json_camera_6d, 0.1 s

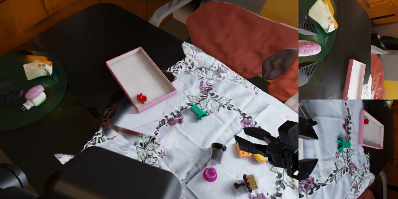R 320 123 860, -47 -20 86, 81 -50 32, 41. L -482 -42 899, 55 -25 80, 76 54 -36, 58. Camera 876, 0 -55 -83
{"right": {"position": [0.320, 0.123, 0.860], "rotation": [-0.362, -0.843, -0.398, 0.805, -0.498, 0.322], "gripper": 0.041}, "left": {"position": [-0.482, -0.042, 0.899], "rotation": [0.342, -0.801, -0.491, 0.761, 0.542, -0.355], "gripper": 0.058}}

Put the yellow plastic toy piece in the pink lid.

{"right": {"position": [0.351, 0.142, 0.853], "rotation": [-0.360, -0.847, -0.391, 0.815, -0.489, 0.311], "gripper": 0.042}, "left": {"position": [-0.482, -0.043, 0.899], "rotation": [0.342, -0.801, -0.491, 0.762, 0.543, -0.354], "gripper": 0.060}}
